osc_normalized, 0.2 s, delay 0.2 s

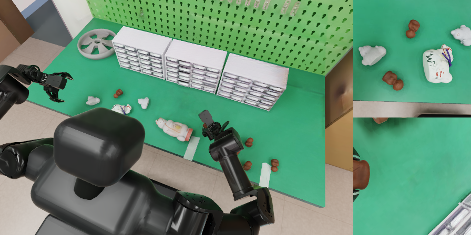R 519 -176 54, 53 36 -77, 78 -56 28, 36. L 349 514 229, 35 -20 -91, -94 -9 -34, 107. Camera -16 -218 1040, 46 20 -87, 39 -92 0

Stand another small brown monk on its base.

[0.007, -0.033, 0.025, -0.322, -0.161, 0.240, 1.00, 0.000, 0.000, 0.000, 0.000, 0.000, 0.000, -1.00]
